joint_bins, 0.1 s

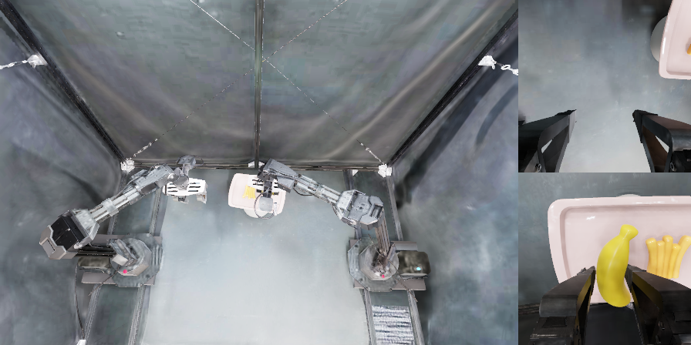R joints -28 27 -24 -1 86 -111, 241 -44 159, 0 0 -100, 14 99 0, 27. L joints 45 -15 25 -10 72 -42, 185 225 200, -2 -22 -98, -4 -97 22, 62. Camera -217 0 1250, 45 -1 -89, 2 -100 2

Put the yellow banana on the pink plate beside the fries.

128 128 132 128 123 128 49 128 128 128 128 128 128 254
